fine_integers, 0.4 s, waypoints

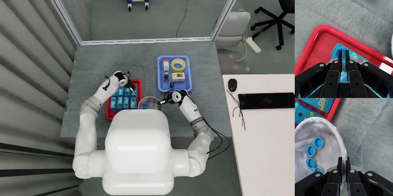R 401 -119 94, 7 57 -82, 48 -74 -48, 8. L 513 63 123, 18 -35 -92, -87 -49 1, 8. Camera -16 -39 1252, 36 1 -93, -1 -100 -1
40087,-11900,9353,-24791,-5995,-2846,784,51320,6269,12299,24962,-14523,4982,836

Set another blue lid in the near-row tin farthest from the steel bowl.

40082,-11904,9345,-24804,-6003,-2841,0,44071,1399,13144,21131,-18665,4532,2661
